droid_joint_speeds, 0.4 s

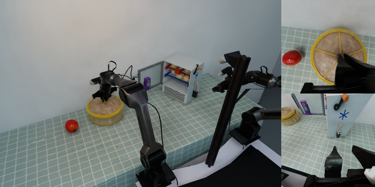R joints 4 42 -28 12 34 -17, 224 -254 202, 72 19 -66, 26 -96 0, 52. L joints 5 116 -97 -1 49 -1, 503 349 132, 41 5 -91, 11 -99 0, 13. Camera -441 580 841, 73 -37 -58, -45 -89 0

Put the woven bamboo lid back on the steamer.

[0.00, 0.00, 0.00, 0.00, 0.00, 0.00, 0.47, -0.03, 0.09, -0.07, 0.01, -0.03, -0.01, 1.00]
